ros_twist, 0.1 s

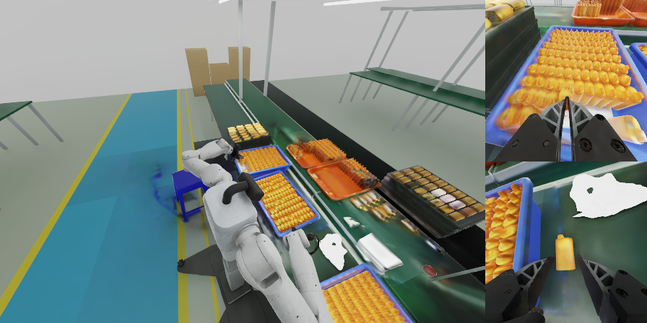R 353 -144 53, 51 13 -85, -16 -96 -24, 47. L 355 623 111, 71 -2 -71, -3 -100 0, 5. Camera -131 -337 1024, 34 67 -67, 89 -45 0

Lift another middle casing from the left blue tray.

right_twist: {linear: {x: 0.014, y: -0.031, z: 0.039}, angular: {x: 0.01, y: -0.12, z: 0.00}}
right_gripper: {position: 0.047}
left_twist: {linear: {x: 0.000, y: 0.003, z: 0.043}, angular: {x: 0.00, y: 0.00, z: 0.00}}
left_gripper: {position: 0.000}
